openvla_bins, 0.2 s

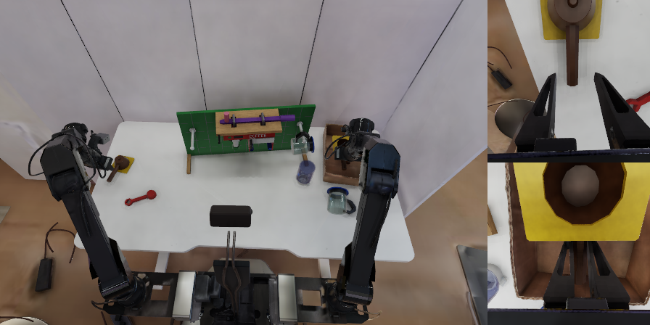R 392 -18 1125, 4 18 98, 100 7 -5, 16. L -523 21 1091, 6 34 94, 97 19 -13, 41. Camera 992, 0 -57 -82

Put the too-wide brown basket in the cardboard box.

128 136 139 129 129 130 0 128 128 128 128 128 128 110
